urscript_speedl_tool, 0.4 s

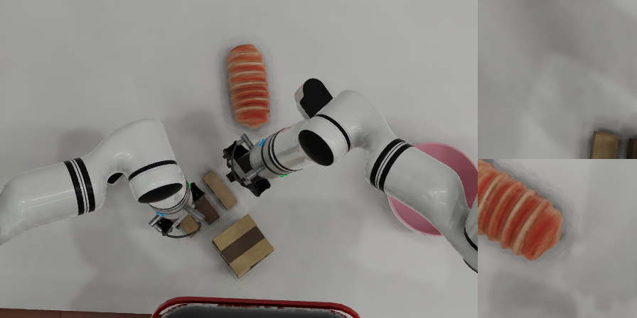R -8 1020 236, -36 93 4, 59 26 -76, 0. L -89 1025 171, 2 100 -1, 69 -1 72, 28. Camera 1061, 0 97 25, 100 0 0

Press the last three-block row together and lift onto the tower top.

speedl(in_tool([0.000, 0.001, 0.001, 0.00, 0.00, 0.00]), a=5) # right
rq_move(255) # right
speedl(in_tool([0.008, -0.031, -0.003, -0.11, -0.24, -1.70]), a=5) # left
rq_move(255) # left
